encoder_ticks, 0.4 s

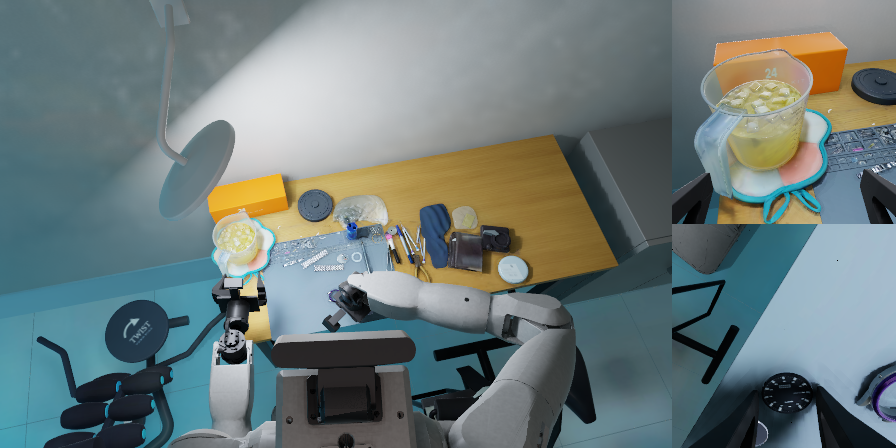R joints -47 -41 87 110 33 -29 78, 383 -63 13, -2 -1 -100, 75 66 -2, 36. L joints -30 4 3 -126 4 25 0, 459 239 138, 95 -2 -32, -3 -100 -2, 89. Camera 45 14 1327, 43 -3 -90, -6 -100 0
1512,1586,3034,3296,2428,1715,2931,36,1709,2096,2080,613,2090,2336,2053,89

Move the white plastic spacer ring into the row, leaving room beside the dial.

1494,1582,3016,3300,2411,1720,2954,42,1709,2096,2080,613,2090,2336,2053,89
